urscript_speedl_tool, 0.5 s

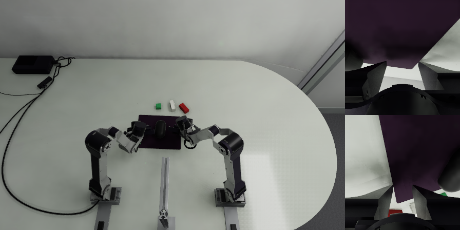R 49 1012 524, -24 77 59, -94 -33 4, 31. L -162 1014 537, 5 62 78, -99 12 -3, 60. Camera 1029, 1 85 52, 100 -1 0

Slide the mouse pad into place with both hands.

speedl(in_tool([-0.018, -0.075, -0.026, 0.02, 0.01, -0.02]), a=5) # right
rq_move(166) # right
speedl(in_tool([0.009, -0.080, 0.001, 0.00, 0.01, 0.01]), a=5) # left
rq_move(86) # left
